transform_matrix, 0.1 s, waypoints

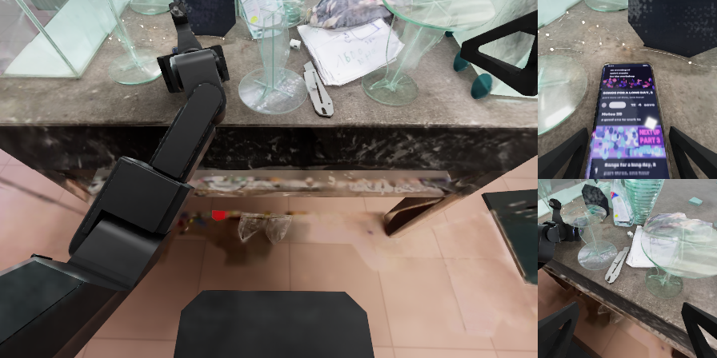R 478 -222 217, 75 43 -50, 50 -87 1, 99. L 705 193 14, 80 31 -52, 36 -93 0, 80. Base. Camera 221 24 354, 50 0 -86, 1 -100 1
right matrix: 0.433 0.497 0.752 0.478 0.254 -0.868 0.428 -0.222 0.865 0.006 -0.502 0.217; gripper: 0.099
left matrix: 0.489 0.358 0.796 0.705 0.187 -0.934 0.305 0.193 0.852 0.000 -0.523 0.014; gripper: 0.080
base: 0.000 0.000 0.000

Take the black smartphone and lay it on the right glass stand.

right matrix: 0.441 0.500 0.745 0.477 0.259 -0.866 0.428 -0.222 0.859 0.005 -0.511 0.216
left matrix: 0.489 0.358 0.796 0.705 0.187 -0.934 0.305 0.193 0.852 0.000 -0.523 0.013; gripper: 0.055
